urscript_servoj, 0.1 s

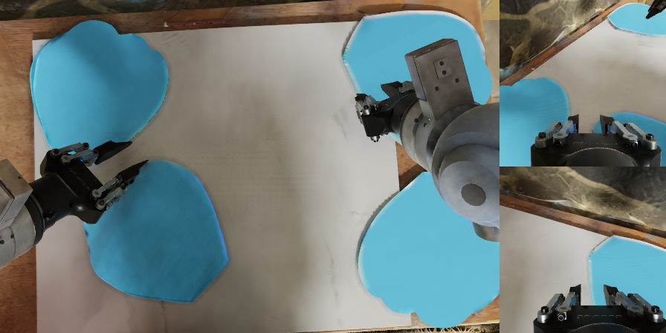R joints -20 46 -40 98 88 -40 40, 493 -127 65, 42 18 -89, 37 -93 -1, 31. L joints 65 -42 -5 -102 -24 29 22, 417 166 56, 46 -49 -74, -73 -68 0, 30. Camera 298 3 837, 13 3 -99, 1 -100 -3
servoj([-0.3574, 0.8019, -0.6989, 1.7153, 1.5343, -0.7032, 0.6993]) # right
rq_move(179) # right
servoj([1.1274, -0.7406, -0.0840, -1.7763, -0.4127, 0.5122, 0.3759]) # left
rq_move(182) # left

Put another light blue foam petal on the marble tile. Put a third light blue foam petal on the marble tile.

servoj([-0.2892, 0.8253, -0.7678, 1.6583, 1.5373, -0.6826, 0.6704]) # right
rq_move(182) # right
servoj([1.0760, -0.7222, -0.0554, -1.7303, -0.4333, 0.4957, 0.3927]) # left
rq_move(180) # left
